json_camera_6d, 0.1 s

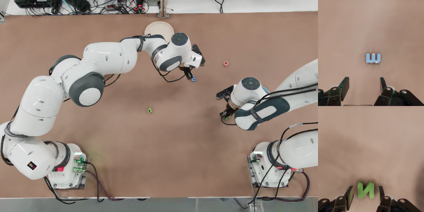R 392 56 1076, 6 42 91, 88 -45 15, 44. L 163 -190 1112, 25 23 94, 36 88 -31, 54. Camera 1057, -1 -34 -94
{"right": {"position": [0.392, 0.056, 1.076], "rotation": [-0.470, -0.788, 0.397, 0.880, -0.450, 0.150], "gripper": 0.044}, "left": {"position": [0.163, -0.190, 1.112], "rotation": [0.898, -0.417, -0.140, 0.361, 0.881, -0.307], "gripper": 0.054}}

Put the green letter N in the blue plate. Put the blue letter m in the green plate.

{"right": {"position": [0.392, 0.056, 1.076], "rotation": [-0.470, -0.788, 0.397, 0.881, -0.449, 0.150], "gripper": 0.044}, "left": {"position": [0.215, -0.183, 1.141], "rotation": [0.906, -0.391, -0.160, 0.326, 0.888, -0.324], "gripper": 0.054}}
